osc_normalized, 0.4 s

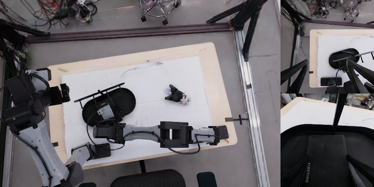R 200 199 24, 69 25 -68, 34 -94 1, 88. L 273 352 308, 46 -1 -89, 1 -100 2, 98. Camera 74 40 1040, 19 -3 -98, -15 -99 0

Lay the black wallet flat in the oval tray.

[0.000, -0.003, 0.001, 0.000, 0.000, 0.000, -0.34, 0.000, 0.000, 0.000, 0.000, 0.000, 0.000, -1.00]
